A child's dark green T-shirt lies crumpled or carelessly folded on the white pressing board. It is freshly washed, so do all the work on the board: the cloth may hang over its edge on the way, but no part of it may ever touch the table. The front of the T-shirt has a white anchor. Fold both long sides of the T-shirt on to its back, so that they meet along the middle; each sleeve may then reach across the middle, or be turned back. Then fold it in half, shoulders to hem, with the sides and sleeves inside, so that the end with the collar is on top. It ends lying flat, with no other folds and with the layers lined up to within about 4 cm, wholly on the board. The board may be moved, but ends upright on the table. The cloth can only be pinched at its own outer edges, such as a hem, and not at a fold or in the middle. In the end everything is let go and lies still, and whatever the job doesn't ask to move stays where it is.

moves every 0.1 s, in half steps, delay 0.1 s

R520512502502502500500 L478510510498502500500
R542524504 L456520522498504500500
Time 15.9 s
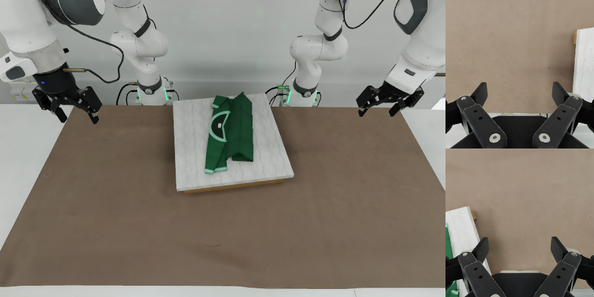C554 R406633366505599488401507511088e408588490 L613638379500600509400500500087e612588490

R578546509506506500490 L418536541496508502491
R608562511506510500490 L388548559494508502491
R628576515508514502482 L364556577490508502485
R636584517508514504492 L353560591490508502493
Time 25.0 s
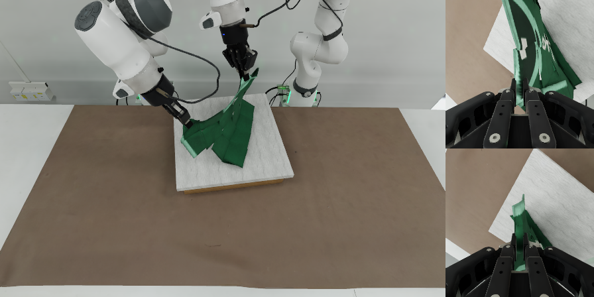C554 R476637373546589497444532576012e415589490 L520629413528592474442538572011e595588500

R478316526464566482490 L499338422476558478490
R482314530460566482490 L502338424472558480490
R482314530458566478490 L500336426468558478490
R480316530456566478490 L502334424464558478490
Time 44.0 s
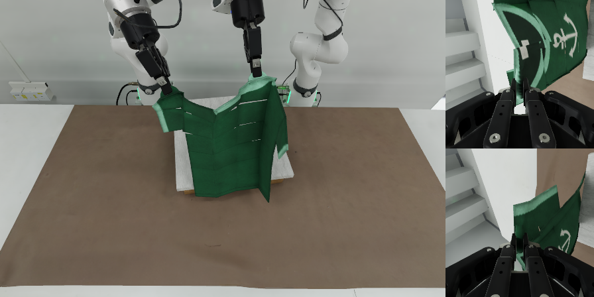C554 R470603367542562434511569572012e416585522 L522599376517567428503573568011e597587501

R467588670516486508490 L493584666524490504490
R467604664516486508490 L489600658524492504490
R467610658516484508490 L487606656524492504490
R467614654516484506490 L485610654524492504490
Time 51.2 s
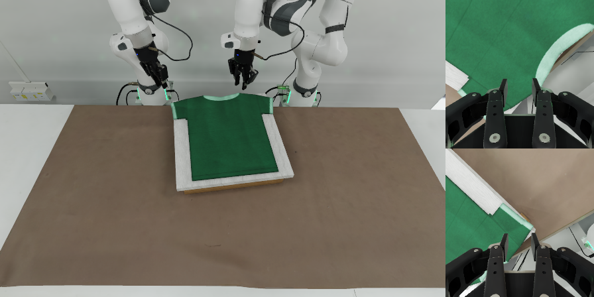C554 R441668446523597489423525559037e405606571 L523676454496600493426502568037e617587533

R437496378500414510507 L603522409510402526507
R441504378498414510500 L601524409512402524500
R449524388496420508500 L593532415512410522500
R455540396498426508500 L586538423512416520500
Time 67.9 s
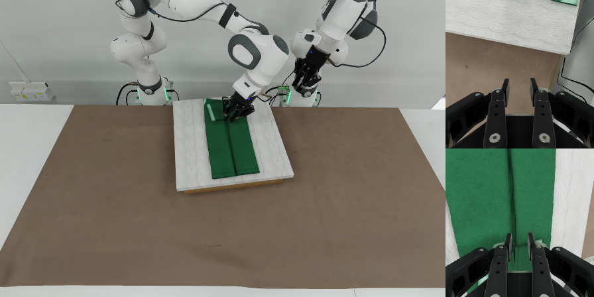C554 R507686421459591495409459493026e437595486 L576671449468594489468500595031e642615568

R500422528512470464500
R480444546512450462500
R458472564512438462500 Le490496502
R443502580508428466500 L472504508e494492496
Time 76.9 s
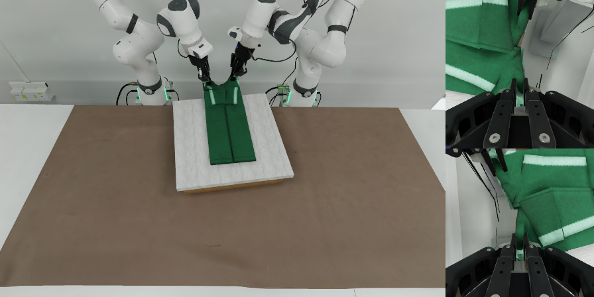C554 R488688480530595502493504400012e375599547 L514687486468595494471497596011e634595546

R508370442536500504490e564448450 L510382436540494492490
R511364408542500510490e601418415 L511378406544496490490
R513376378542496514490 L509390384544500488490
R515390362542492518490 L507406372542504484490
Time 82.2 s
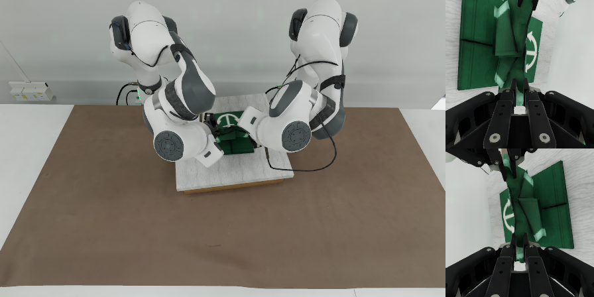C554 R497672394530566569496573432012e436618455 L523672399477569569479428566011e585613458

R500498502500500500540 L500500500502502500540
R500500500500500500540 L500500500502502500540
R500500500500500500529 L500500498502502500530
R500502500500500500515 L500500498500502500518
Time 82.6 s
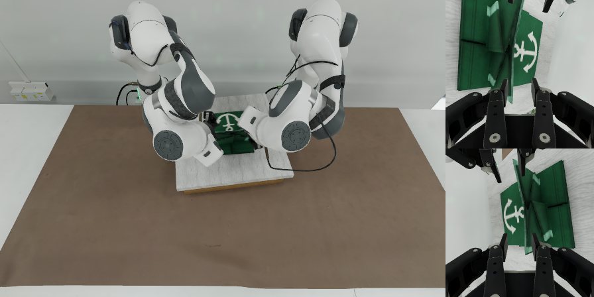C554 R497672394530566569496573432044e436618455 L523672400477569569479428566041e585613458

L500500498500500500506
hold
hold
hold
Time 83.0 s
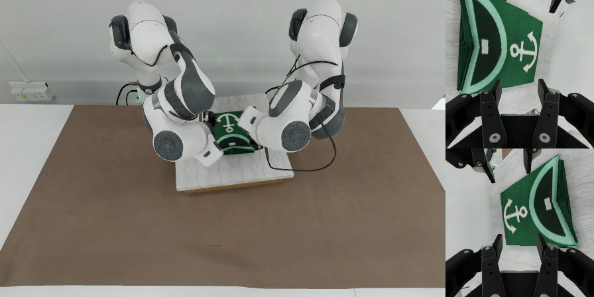C554 R497672394530566569496573432053e436618455 L523672400477569569479428566053e585613458

hold
hold
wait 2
R500508500486496502500 L500508500488504500500
R500518502474492502500 L500516502476506500500
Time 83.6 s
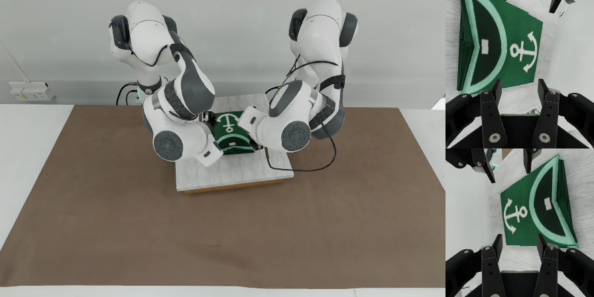C554 R497672394530566569496573432053e436617456 L523672399477569569479428566053e585613458

R500526506462488504500 L500526504462508500500
R500526514456486504500 L502526514456510500500
R496526518452484506500 L508524526452512500500
R490528520452482506500 L514524532452512500500
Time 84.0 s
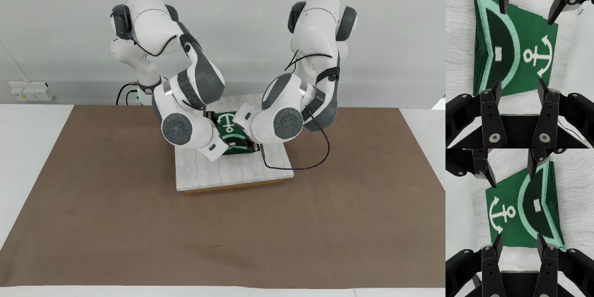C554 R498676393525578557499559419053e437610463 L521676397481580557481440578053e585608463

R488528520454482506500 L518526532452512500500
R486530520454482506500 L522530532452512498500
R488524496456484504500 L526526510452514498500
R492516474456486502500 L528518490454514498500
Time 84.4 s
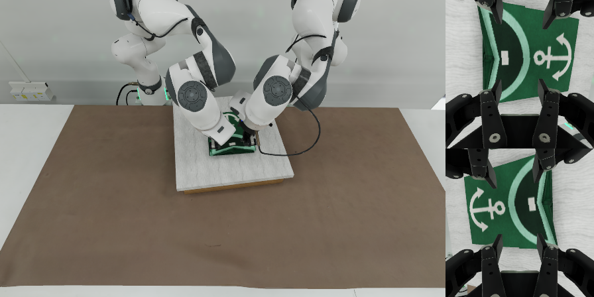C554 R498680395518590540504540408053e436601475 L520679398484591539485459590053e587599474

R496506442460490500500 L528510460458512500500
R497502416462492498500 L528506436462510500500
R501514402464492496500 L527520422464510500500
R503528396466494496500 L525534416464510500500
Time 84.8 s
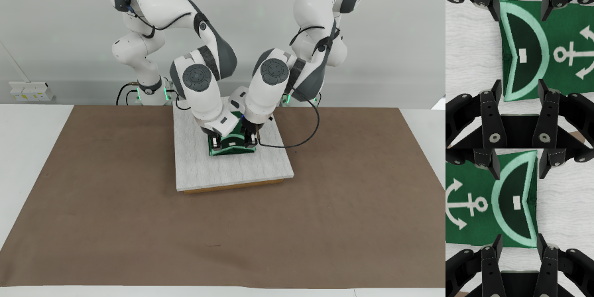C554 R498682390516596521510520402053e434596481 L522681392487597519490480597053e590595481

R505534398470494498500 L521540416470510498500
R507538398474496500500 L519542418474508498500
R505502420484498500500 L514508440484506498500
R504464442490498502500 L510476460490504500500
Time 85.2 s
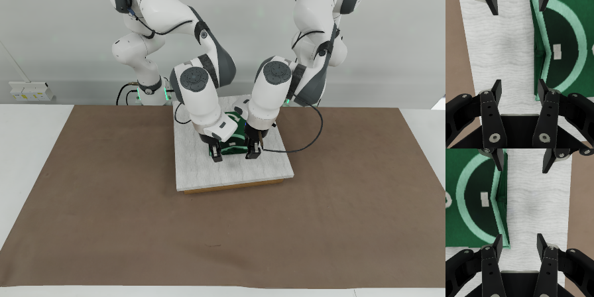C554 R499686377518598506513503401053e435597480 L524685379488599503494496600053e590595481

R472422462494500502500 L528436484494502500500
R440396478 L548408498494502502500
R394400497498500500500 L592404521498502504500
R360408513 L626408539498502506500
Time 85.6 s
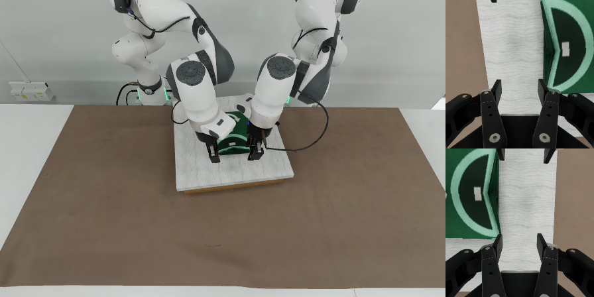C554 R497680373518598503514500401053e435597480 L526680376488599500494499600053e590595480

R338424525500500496494 L652420555500502506494
R328436537500500496494 L662436569500502508494
R328448543500500496493 L662454577500502508492
R330456545500500496500 L661468581500502510500
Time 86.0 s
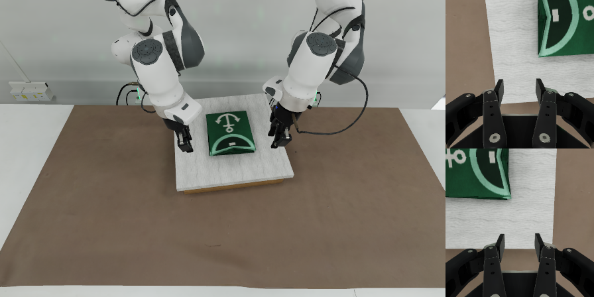C554 R472667375519598502514499401047e422590488 L546666379485599499494500600047e601589490

R346478543 L644494577500502508500
R358500537500500496500 L628516571498502508500
R392514529 L596530561498504506500
R418522519 L572536548498504506500
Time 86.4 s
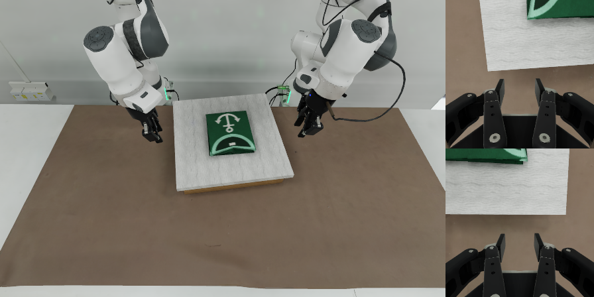C554 R449664381521598503514500401045e411586497 L567663387481598500494499600045e611586502

R452512504 L542528532496502504500
R476502494 L522518520
R488494488 L510508514
R492488486494502500500 L508504510
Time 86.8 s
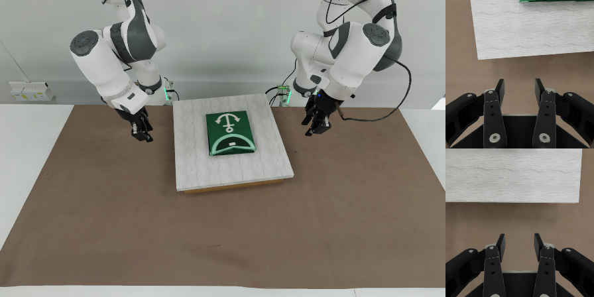C554 R442668384522597504515501401045e408586500 L573666391480598501494498600045e615585506

R492486484494502500500 L508502510
R492486486494502500500 L508500510
R492488488 L506500510
R492490492 L504498506
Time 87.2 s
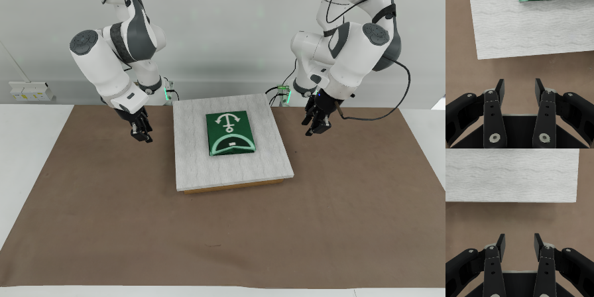C554 R441667383522598502514499401045e408586500 L574667391480598499495500600045e615585508

R494494494
R498496496
L500502496
L500502494
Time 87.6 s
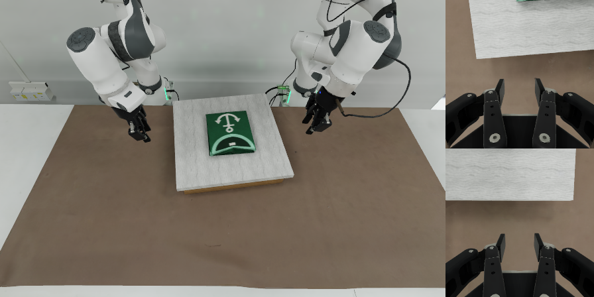C554 R440666383522598501514498401045e407585501 L574666392479598499495500600045e616585509

L500502494
L500502494
L500502494
L498502496
L498502496
L498502496
L498502496
L498502496
L498502496
L498502496
L498500496
L498500496
L498498496
L498496496
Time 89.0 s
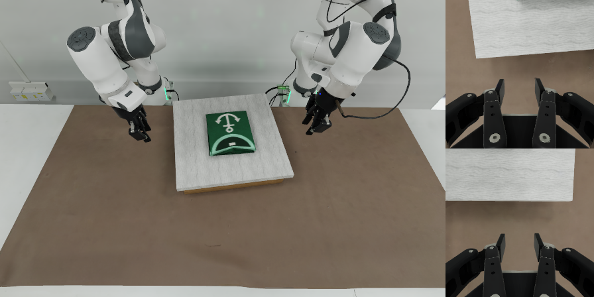C554 R441666383522598501514498401045e407585501 L574667392479598499495500600045e616585509

L498496496
hold
hold
hold
hold
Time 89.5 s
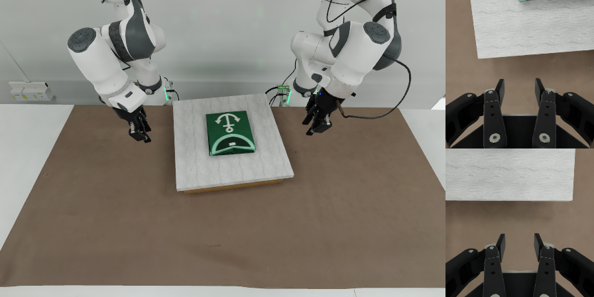C554 R441666382522598501514498401045e408586500 L574667391479598498495500600045e616585509

hold
hold
hold
hold
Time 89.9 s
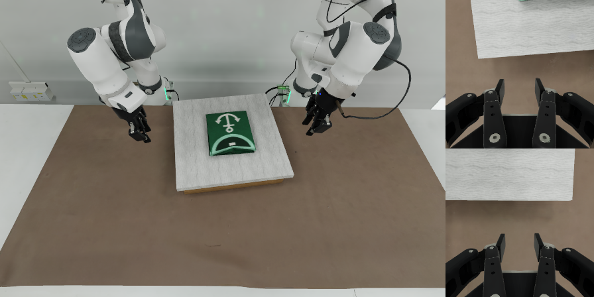C554 R440666382522598501514498401045e408586500 L574667391479598498495500600045e616585508

hold
hold
hold
hold
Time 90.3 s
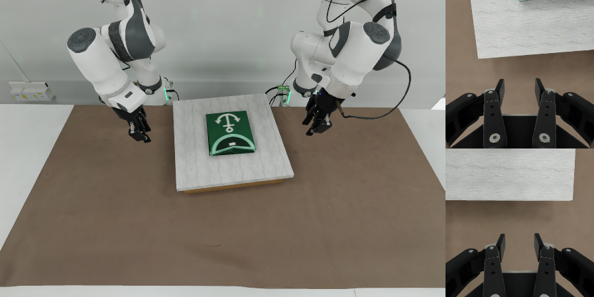C554 R440666382522598501514498401045e408586500 L574667391479598498495500600045e616585508

hold
hold
hold
hold
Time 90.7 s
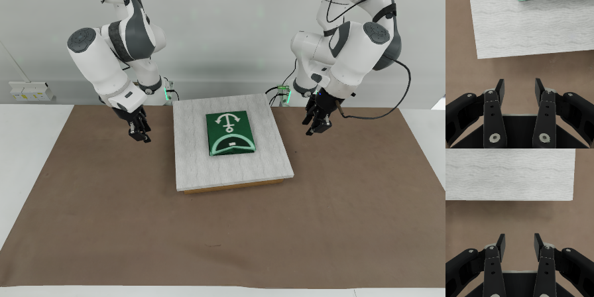C554 R440666382522598501514498401045e408586500 L574667391479598499495500600045e616585508

done
